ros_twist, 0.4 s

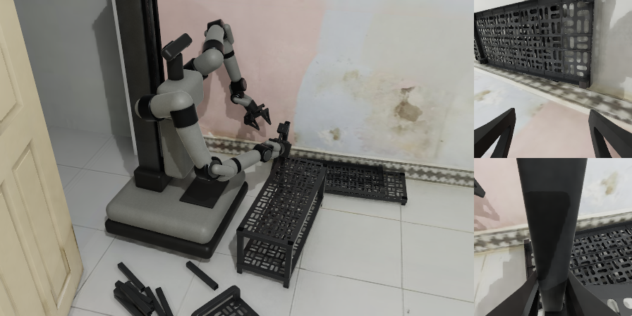R 342 299 298, 3 93 -36, 100 -6 -6, 22. L 202 459 284, 58 3 -81, -81 -3 -58, 66. Camera 732 -1462 1451, -27 78 -56, 94 33 0

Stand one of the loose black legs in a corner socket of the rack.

right_twist: {linear: {x: 0.002, y: -0.003, z: -0.012}, angular: {x: 0.00, y: 0.00, z: 0.00}}
right_gripper: {position: 0.008}
left_twist: {linear: {x: 0.000, y: 0.000, z: 0.000}, angular: {x: 0.00, y: 0.00, z: 0.00}}
left_gripper: {position: 0.066}
